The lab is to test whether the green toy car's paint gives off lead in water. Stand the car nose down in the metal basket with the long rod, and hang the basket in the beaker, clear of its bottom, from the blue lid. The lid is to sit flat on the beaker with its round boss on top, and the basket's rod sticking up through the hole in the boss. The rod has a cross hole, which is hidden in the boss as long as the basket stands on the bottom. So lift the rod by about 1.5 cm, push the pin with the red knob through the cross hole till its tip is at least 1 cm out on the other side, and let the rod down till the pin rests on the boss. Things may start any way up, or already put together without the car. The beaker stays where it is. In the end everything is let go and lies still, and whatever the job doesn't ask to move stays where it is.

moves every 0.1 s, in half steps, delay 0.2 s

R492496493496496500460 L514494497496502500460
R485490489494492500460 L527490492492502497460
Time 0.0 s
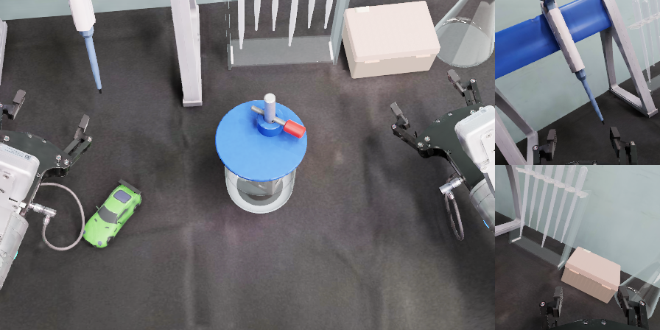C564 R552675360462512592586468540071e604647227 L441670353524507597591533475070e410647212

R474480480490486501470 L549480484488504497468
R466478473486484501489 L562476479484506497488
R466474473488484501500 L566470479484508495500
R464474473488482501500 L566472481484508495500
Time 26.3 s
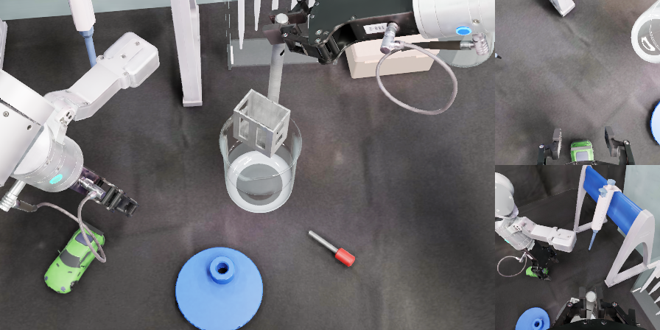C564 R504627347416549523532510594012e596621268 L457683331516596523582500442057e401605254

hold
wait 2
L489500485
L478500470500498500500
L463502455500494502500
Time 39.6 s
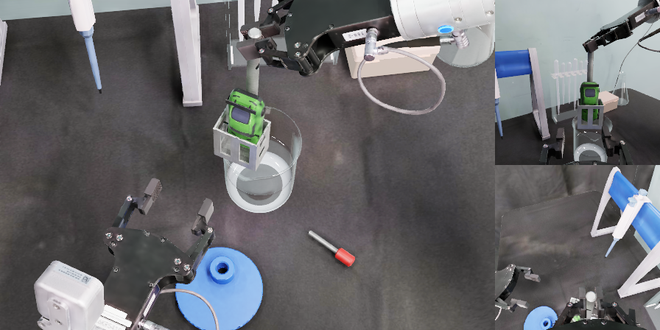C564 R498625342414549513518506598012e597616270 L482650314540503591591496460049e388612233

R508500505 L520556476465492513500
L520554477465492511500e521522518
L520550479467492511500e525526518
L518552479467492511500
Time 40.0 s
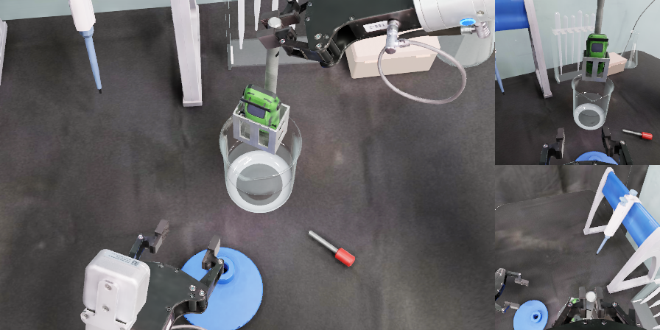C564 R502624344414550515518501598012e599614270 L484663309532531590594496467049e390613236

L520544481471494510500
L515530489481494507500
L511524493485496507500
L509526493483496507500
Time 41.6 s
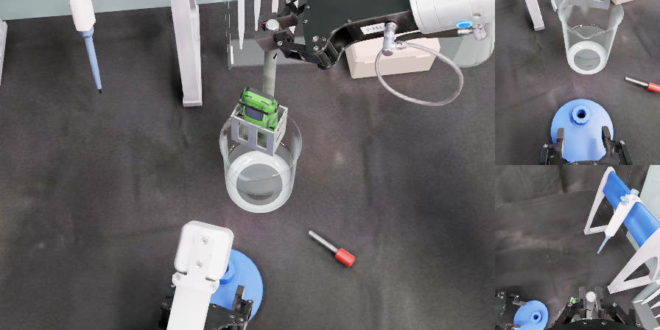C564 R501625344415550515518501598012e599614270 L489683301516568572598500478049e402622245

hold
hold
hold
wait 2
R500506500 L500506506
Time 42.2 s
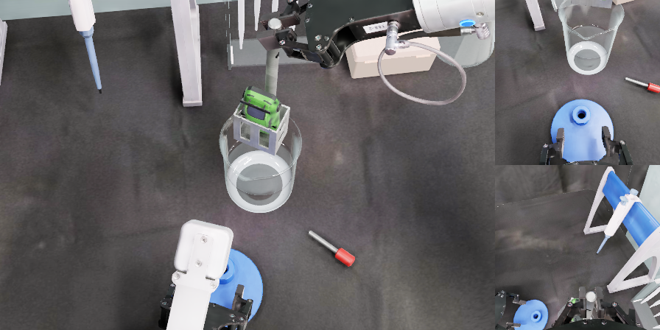C564 R502625344415550515518500598012e599614270 L489683301515568572598500479049e402622245

R500510500 L501512512
R500526500 L506524525498498500500
R500538500 L509534533
R500556500 L507534535
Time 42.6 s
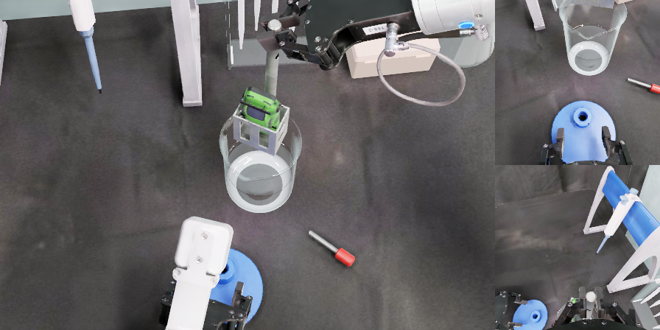C564 R502626344414549515518500598012e599614269 L489685303515568572598501479049e402623245

R500566502 L506532531500498500500
R500576500 L504522522
R500580498 L505516516
R500552498 L503508508
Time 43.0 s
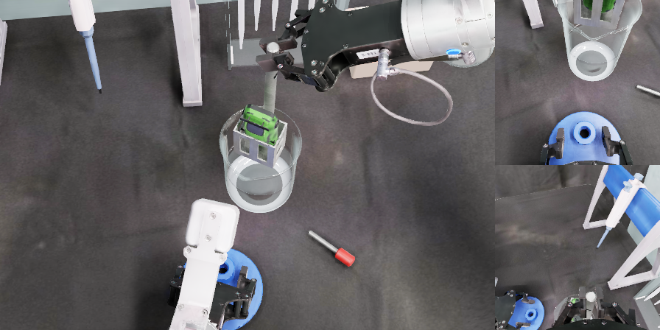C564 R502636344414549516518500598012e599618268 L490691310514569571598500480049e406624247

R500552498 L502504504
R498560502
R500554498
R498544498
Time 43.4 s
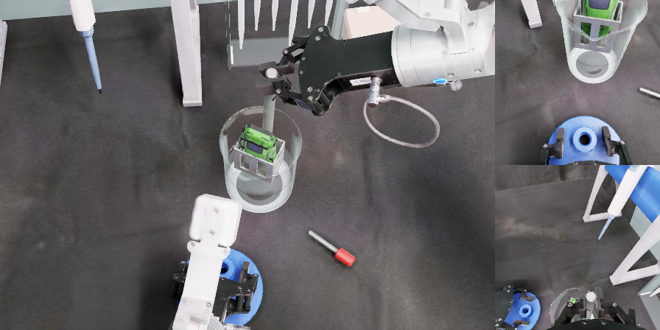C564 R502647344414549516518499598012e599621266 L491692311514569571598501480049e407625248

R498540500
R500536498
R500524498
R498516500
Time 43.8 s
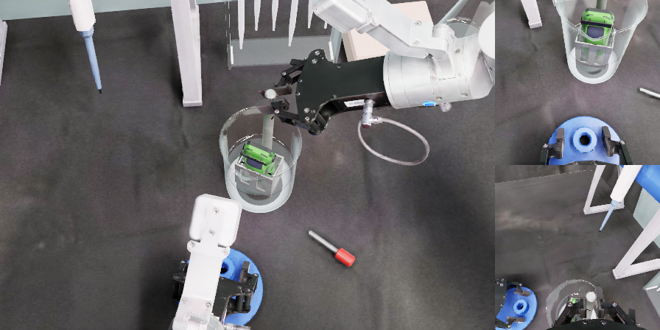C564 R502655344414550515518500598012e598624265 L491692311514569571598500480049e407625248

R498514500
R498510500
R498504500500500500519 L500500500500500500468
R500502498500500498519 L500500500500500500468e500508494
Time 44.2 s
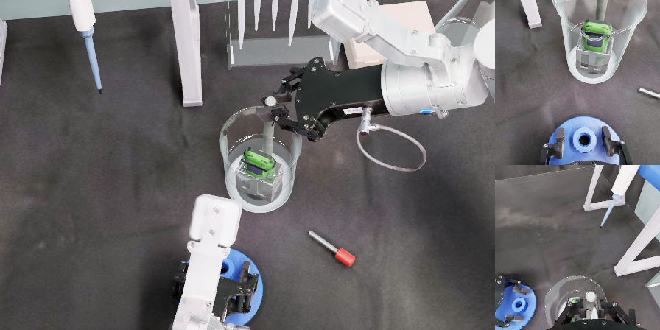C564 R502658344415550515518500598012e597625265 L491692311514569571598500480049e407625248

R500502498500500498517 L500500500500500500479e500508494
R500504500500500500505 L500500500500500500489
R500504500 L498500500500500500488
R500504500 L498500500500500500488
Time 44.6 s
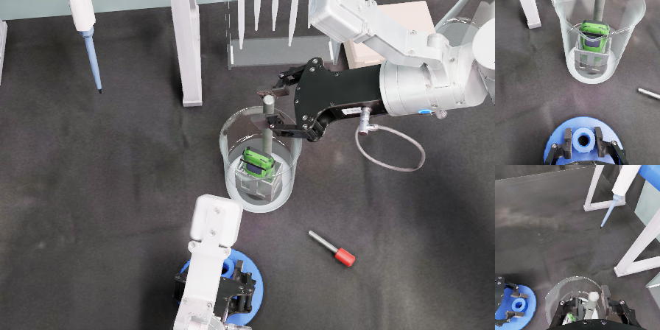C564 R502658344415550515518500598029e597625265 L491692311514568571598500480030e407626247

hold
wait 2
L500494500
L500486500
L500478500
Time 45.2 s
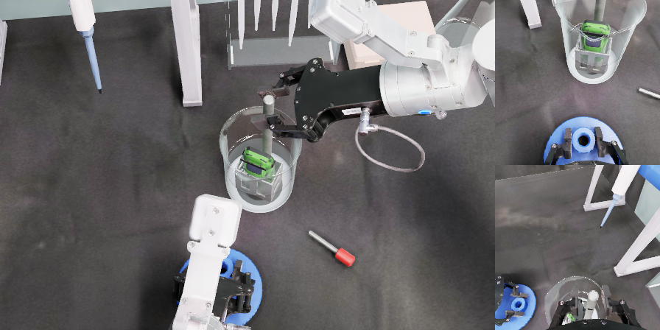C564 R502658344415550515518500598030e597625265 L491692311514568571598500480030e407626247

L500476502
L502478502
L502480502
L500482502
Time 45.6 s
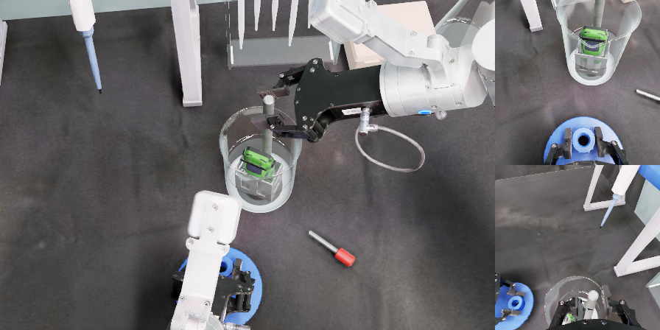C564 R502658344415550515518500598030e597625265 L491689311514569571598500480030e406625247

L500482502
L500482502
L502486504
L500492504
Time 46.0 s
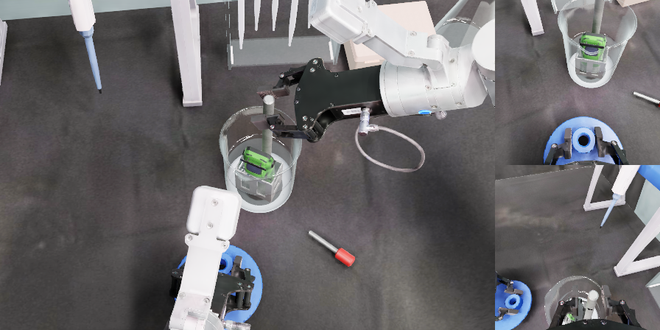C564 R502658344415550515518500598030e597625265 L491686311514569571598500480030e406624247

L500496502
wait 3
R508498499 L502486506
R516496497 L503474510
R531494492 L508450521502502500490
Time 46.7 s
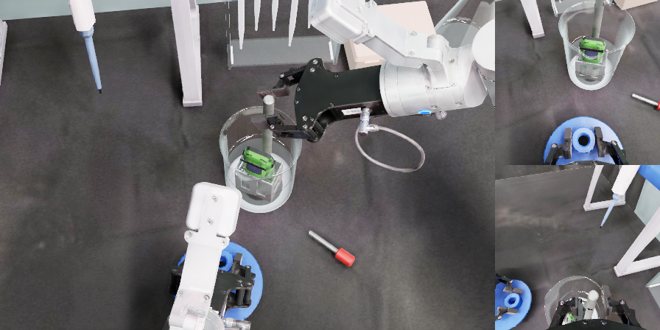C564 R502658344415550515518500598030e597625265 L491685311514569571598500480030e405623248

R539490491500502500500 L512434525502504500490
R537492493 L512436525
R533504483500506500500 L512438527502504498490
R534516471500510502500 L514436529
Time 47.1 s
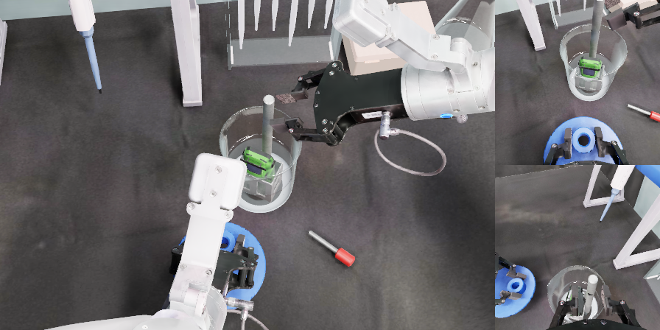C564 R507658343415550516518500598030e602625262 L492676314515569571598501479030e405620250

R539524465500512500500 L515428535502504498490
R537532459500516500500 L519432540502506500490
R534538453500518500500 L518436546502506500490
R534548447498518500500 L520438550502506500490
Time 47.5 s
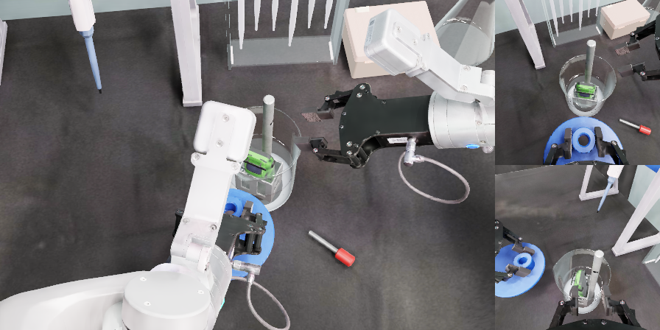C564 R514661338416550523526500597030e609626254 L494664320517569570597500476030e406615254

R534546447498518500500 L520444552500508498490
R532546446498518502500 L522446556500508498490
R532546446498518502500 L520448558502506500490e520458530
R532546446498518500500 L523460558502506500490e524462528
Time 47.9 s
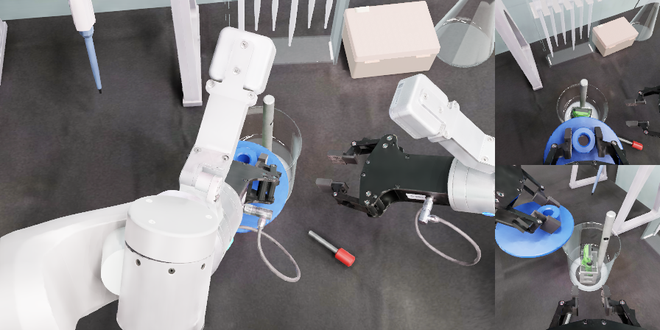C564 R521670329420550534539500592030e618628241 L498653329521570569596500471030e409610259

R532546446500518500500 L521474558502508500490
R530544448500518500500 L520484554500508500490
R519530463498512500500 L511490535
R516522469498508500500 L508496523
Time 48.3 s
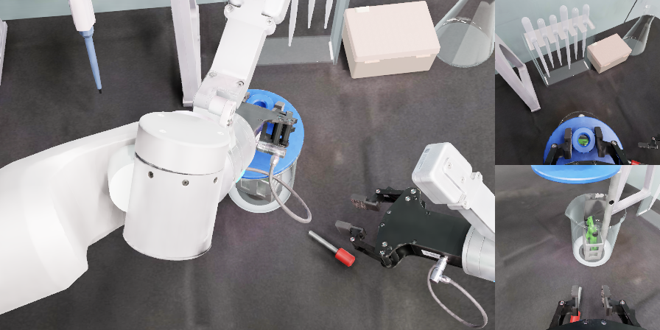C564 R527679319425549545551500586030e624626230 L503646340525569568594500465030e413604264

R518518475500510500500 L509504515
R518524471498510500500 L507504515500502500490
R512518477498508502500 L505504512
R511514483500506500500 L503504510
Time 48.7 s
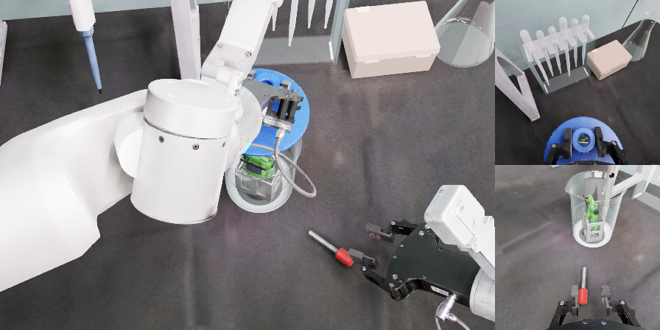C564 R531684313429549550558500582030e627624224 L504646345526569567593500464030e416603265

R509510487500506500500 L506504506
R505506490 L504504502
R503504492
R505504492500504500500
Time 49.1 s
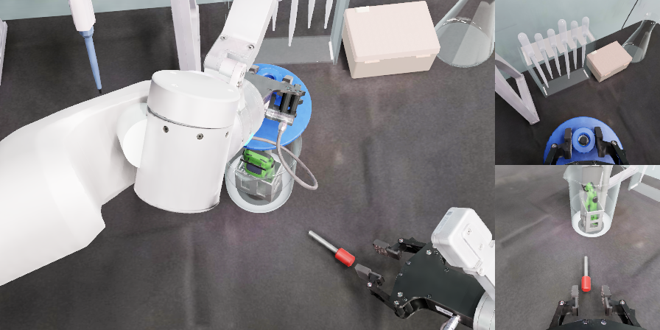C564 R533687310431550553562501579030e628623221 L505646346526569567593500464030e417603266

R507508491
R505508486500504500500 L502504500
R507508491
R501504492
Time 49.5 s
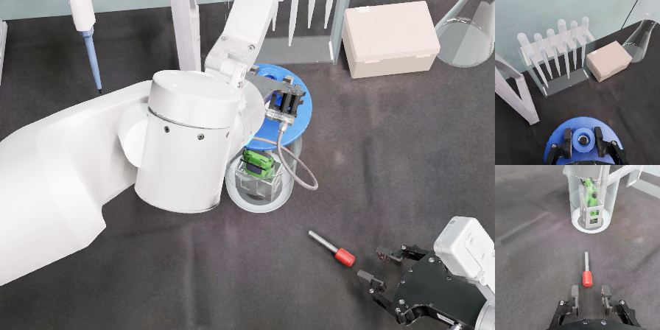C564 R534688309433549555564500577030e628622220 L505646346526569567593500464030e417603266

hold
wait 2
R494502506 L500504500
R485506511 L500506502
R470514526500500502494 L498512500
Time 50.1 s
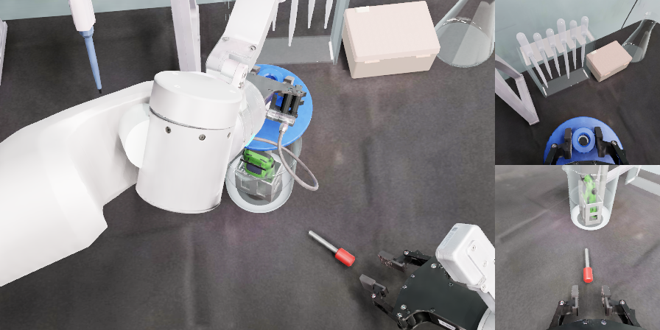C564 R534689308433550556564500577030e628623220 L505647346526569567593500464030e417603266

R459520533500500502494 L498516500502500502490
R461520531 L498520500
R470520526 L500522500
R481518517 L500530500
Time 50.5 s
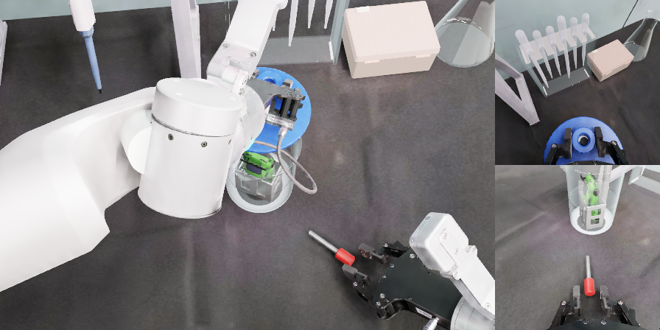C564 R529693313433550556564501577025e624629222 L505649347526569568593501464030e417604266

R487514509 L500540498
R494508504 L498546496
L498548494
L498542496
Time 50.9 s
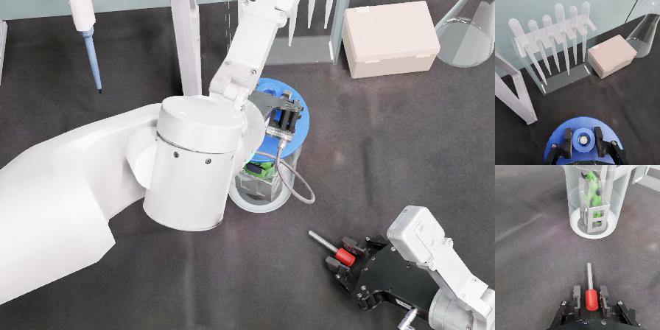C564 R525696315433549556564501577025e620634224 L505655347526569568593501464030e418606265

L498536496
L498524498
L498518498
L500510500
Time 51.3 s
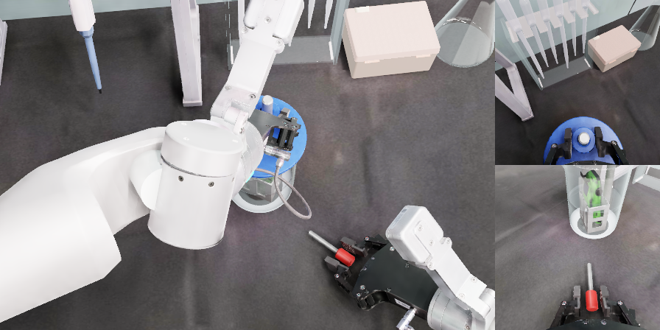C564 R525696315433549556564501577025e620634224 L505662346526569568593501464030e418609265

L500506500
R500500500500500500481 L500502500500500500514
R500500500500500500481 L500502500500500500513
R500498500500500500488 L500502500498500500511
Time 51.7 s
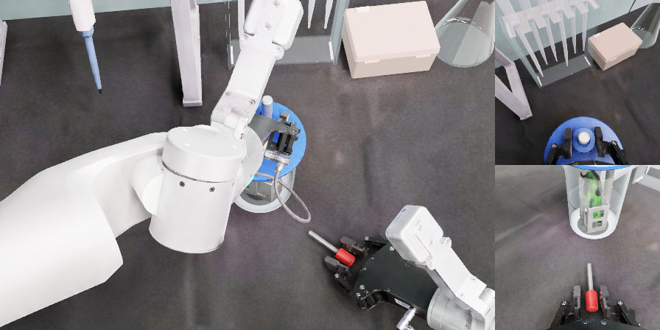C564 R525696315433549556564501577021e620634224 L505664346526569568593501464030e418610264

R500498500500500500493
R500492500500500500493 L500494500
R500484500500500500493 L500486500
R502470502 L500472502
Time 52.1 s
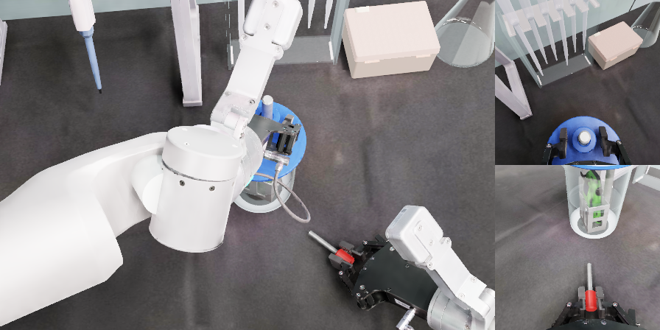C564 R525696315433549555564501577013e620634224 L505665346526569568593501464042e418610264

R504460504 L498460506
R504464504 L498464506
R504472504 L498472504e498502498
R502486502 L498486502e498506498
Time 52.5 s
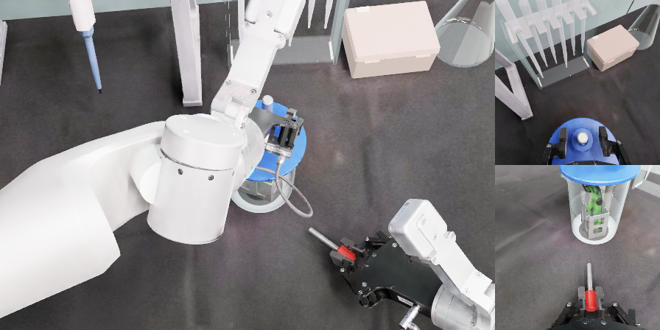C564 R525691315433550555564501577013e621632224 L505660346526570567593501464042e418608265

R502492502 L500496502
R502496502
R502498502
R502498502
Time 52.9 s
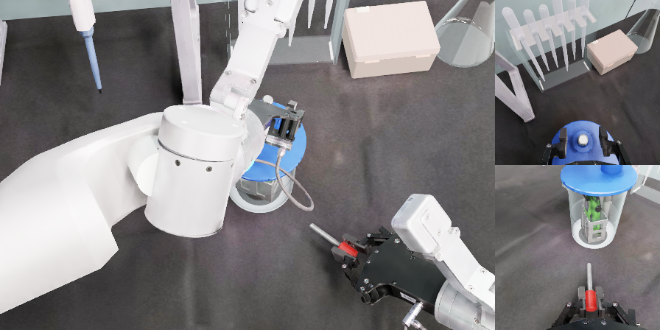C564 R525689315433549555564501577013e622631224 L505657346526569567593501464042e418608265

R502498502
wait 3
L498498500500500500481
L498498498500500500481
R500488504498498504490 L498498498500500500487
R499476508496498506490 L498498498
R498452520491496507490 L498498498500500500476
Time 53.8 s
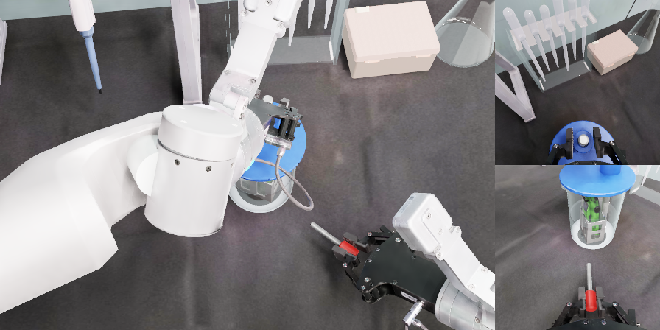C564 R525688315433549555564502577013e622630225 L505657346526569567593501464025e418608265

R494436526487492511490 L498500498500500500477
R496432530491492511490 L498500500500500500487
R500436530489494511490 L498500500500500500489
R500434530487492513490 L498500500500500500489
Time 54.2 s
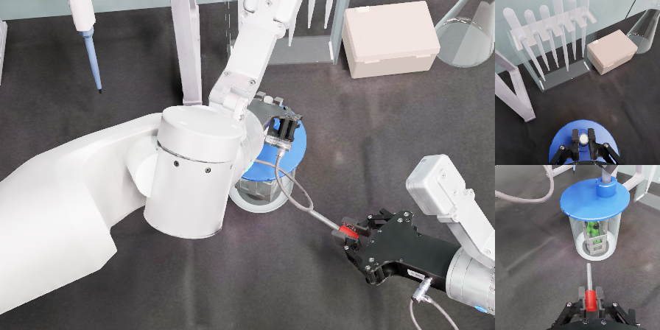C564 R524679318427549548560512579013e623629228 L505657346526569567593501464012e417608265

R499428536487492513490 L498500500500500500489
R497438542483492515490
R492446546478488520490
R492466552476488522490
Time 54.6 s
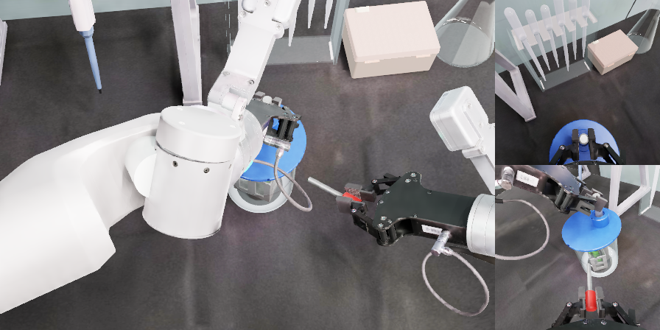C564 R524667323420547538554527580013e622627234 L504657346526569567593501464012e417608265

R492486554476488522490
R486496547478490518490
R487498543481492515490
R488498525489494509490
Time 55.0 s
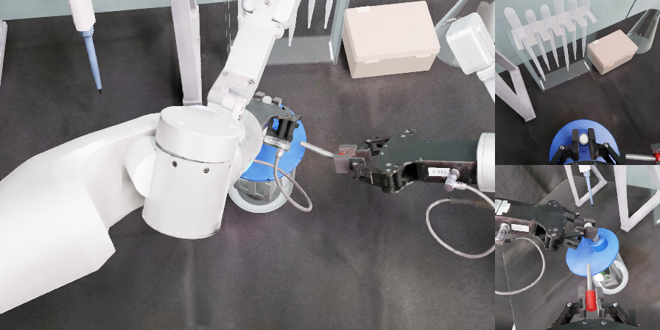C564 R522661331411539522540548578013e615629245 L504657346526569567593501464012e417608264

R486502519496498504490 L500498500
R483502513 L500496500
R481500513498498502490 L500494500
R487500507 L500494500
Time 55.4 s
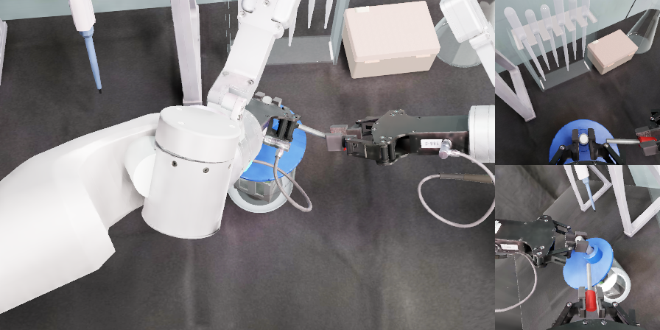C564 R520660337408535517535555576013e609629252 L504657346526569567593501464012e417608264

R492502503 L500490502
R492504503 L502484502
R490504505 L502480502
R492502503 L502484502
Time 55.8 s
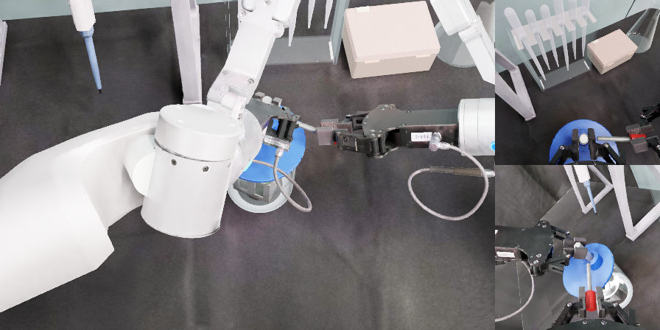C564 R518660338407534516534556575013e607630254 L504656346526570567593501464012e417608265

R496502502 L502486502
L502486502
L502488502
L502492500
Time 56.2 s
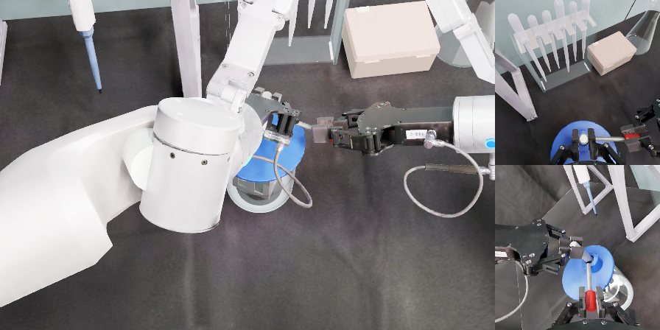C564 R517660339407534516534556575013e606630254 L504654346526570567593501464012e417607265

L502494500
L502496502
L502496502
L502496502
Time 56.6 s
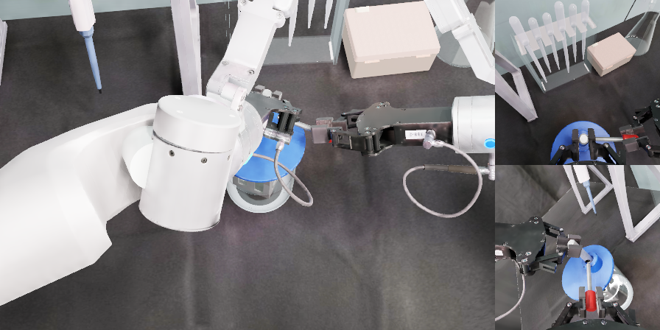C564 R517660339408535516534556575013e606630254 L504653346526569567593501464012e417607265

L502496500
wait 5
R498500500
hold
R494500500
R490500501
R486500505
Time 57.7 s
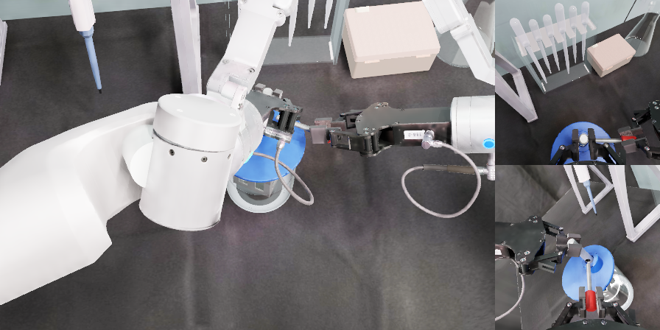C564 R516661339408535516534556575013e606630255 L504653346526569567593501464012e417607265

R485500507
R490500505
R494500504
hold
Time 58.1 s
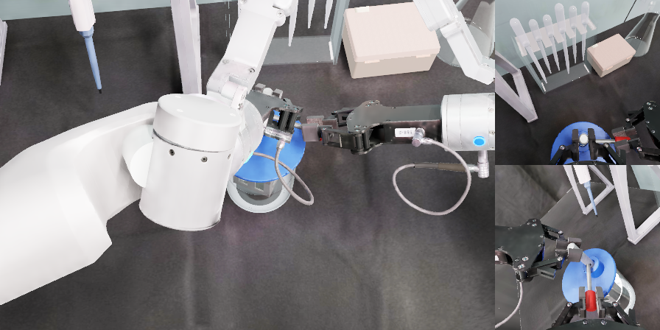C564 R514661339407535516534556575013e604630256 L504653346526569567593501464012e417607265

hold
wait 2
R496500502
R494500504
R488500505
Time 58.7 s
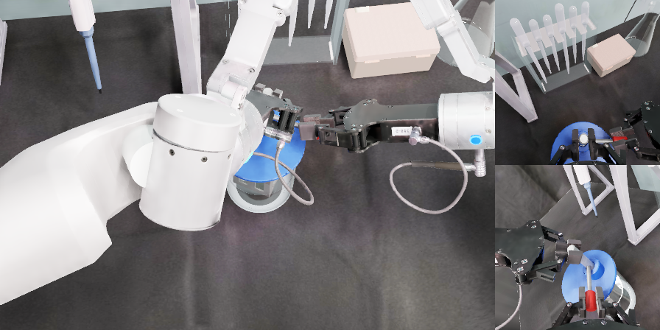C564 R513661340408535516534556575013e603630256 L504653346526569567593501464012e417607265

R483500507
R486498505
R490500505
R489502507
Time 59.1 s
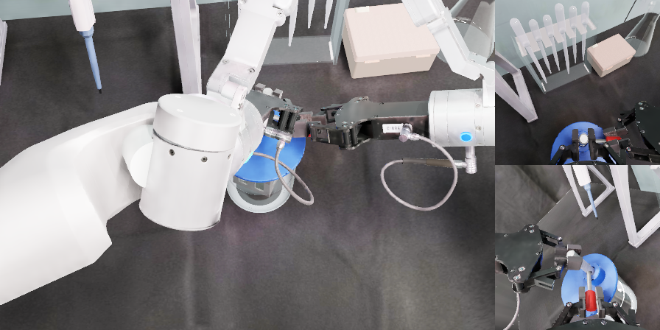C564 R511661341408535516534556575013e602631257 L504653346526569567593501464012e417607265

R487502507 L500502500
R490502503 L500504500
R494504504 L500508500
R496506502 L500510500
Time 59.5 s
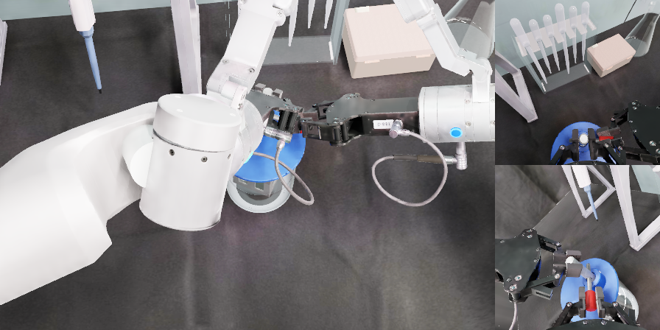C564 R509661342408535516534556575013e600631259 L504653346526569567593501464012e417607265

R498506500 L500510500
L500506500
L500504500
L498504498
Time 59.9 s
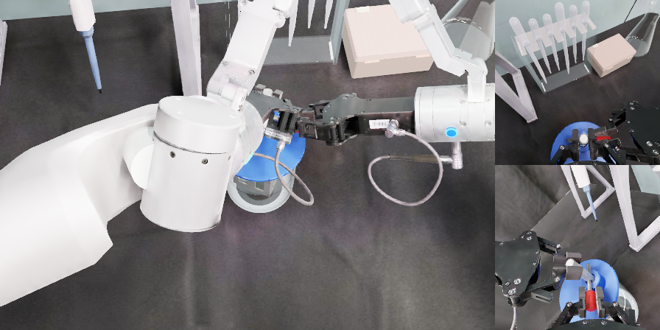C564 R508661342408535516534556575013e599631259 L504653346526569568593501464012e417607265

L498504498
L500504498
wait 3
R500500500500500500515 L498502500500500500518
R500500500500500500515 L498502500500500500518
R500500500500500500513 L498502500500500500515
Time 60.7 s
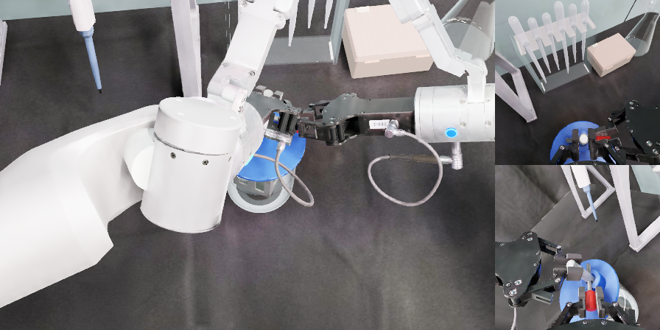C564 R508661342408535516534556575014e599631259 L505654346526569568593501464013e417607265

hold
hold
hold
hold
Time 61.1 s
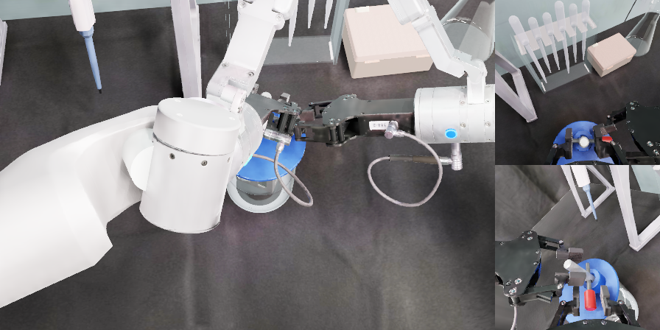C564 R508662342408535516534556575027e599631259 L504654346526569568593501464028e417607265

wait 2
R506496498 L500496496
R510494499 L499492492
R528488496 L492478479
R543484493 L486464473
R534488497 L491470481
R528490496 L493476485
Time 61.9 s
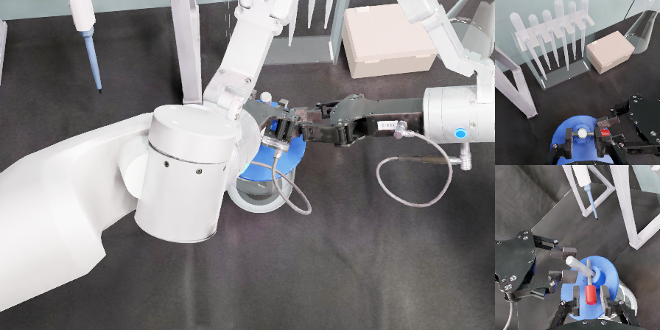C564 R511660341408535516534556576027e601630258 L503652343526569567593501464028e415607264

R525488494 L493478483
R530488496 L493476485
R524490496 L495478490
R518492497 L495482492
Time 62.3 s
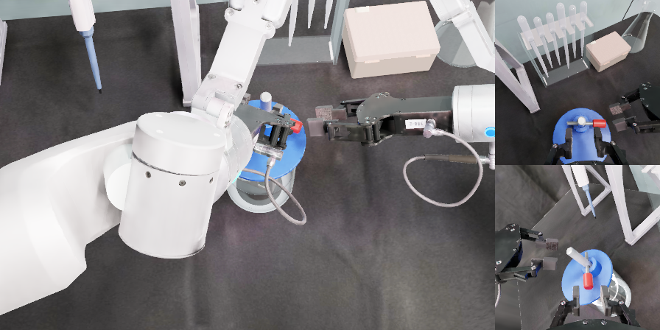C564 R517658340408535516534556576027e605629256 L502648339526569567593501464028e412605263

R514492497 L496486494
R514492497 L496488494
R514492497 L496488494
R516494499 L496488496
